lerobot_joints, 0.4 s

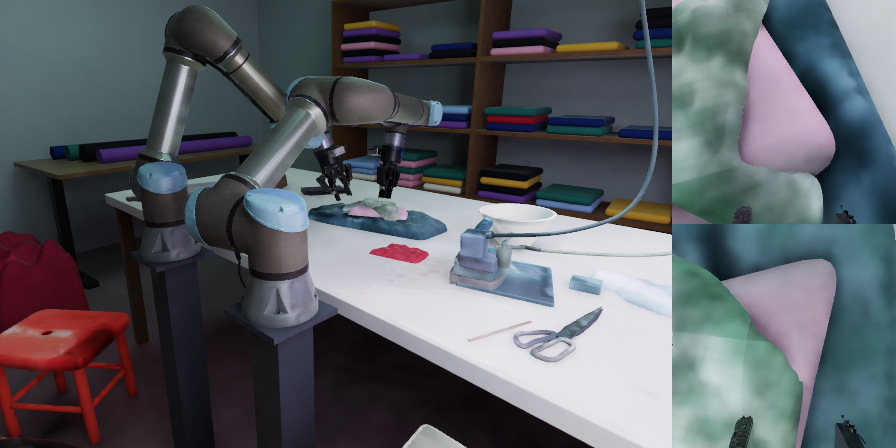R joints 103 -32 38 -81 -90 93, 724 75 79, -26 -5 -96, 95 18 -26, 45. L joints 76 -70 115 -153 -104 -95, 592 157 88, 22 -30 -93, -95 14 -28, 44. Camera -490 -863 432, 69 67 -29, 70 -72 0
{"right_j1.pos": 103.1, "right_j2.pos": -32.2, "right_j3.pos": 38.1, "right_j4.pos": -80.8, "right_j5.pos": -89.7, "right_j6.pos": 92.9, "right_grip.pos": 51, "left_j1.pos": 76.2, "left_j2.pos": -70.5, "left_j3.pos": 115.2, "left_j4.pos": -152.8, "left_j5.pos": -103.8, "left_j6.pos": -94.7, "left_grip.pos": 50}

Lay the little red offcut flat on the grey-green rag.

{"right_j1.pos": 102.9, "right_j2.pos": -32.9, "right_j3.pos": 37.7, "right_j4.pos": -80.1, "right_j5.pos": -89.8, "right_j6.pos": 91.4, "right_grip.pos": 50, "left_j1.pos": 76.4, "left_j2.pos": -71.7, "left_j3.pos": 115.1, "left_j4.pos": -151.0, "left_j5.pos": -104.1, "left_j6.pos": -93.3, "left_grip.pos": 50}
